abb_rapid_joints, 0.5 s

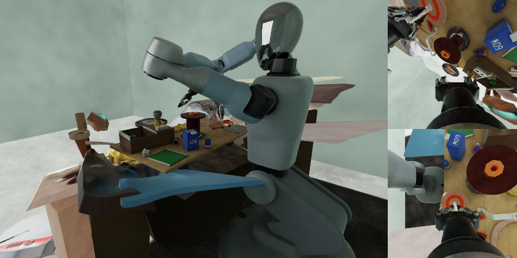R joints -90 -68 52 97 74 -20 -69, 393 -174 733, -23 8 -97, 97 1 -23, 15. L joints 114 50 -106 -126 19 28 67, 513 45 842, 80 -14 -58, -19 87 -46, 72. Camera -327 901 1052, 63 -72 -29, -75 -66 -1
T_ROB_R: MoveAbsJ [-90.0,-68.1,51.7,97.2,74.1,-20.3,-68.7], vmax, fine, tool0;
T_ROB_R: g_MoveTo 14.6;
T_ROB_L: MoveAbsJ [113.7,49.5,-106.3,-126.4,18.9,28.3,67.4], vmax, fine, tool0;
T_ROB_L: g_MoveTo 71.8;

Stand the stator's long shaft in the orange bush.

T_ROB_R: MoveAbsJ [-89.5,-68.1,51.9,96.8,74.2,-20.1,-69.0], vmax, fine, tool0;
T_ROB_R: g_MoveTo 0.2;
T_ROB_L: g_MoveTo 71.6;
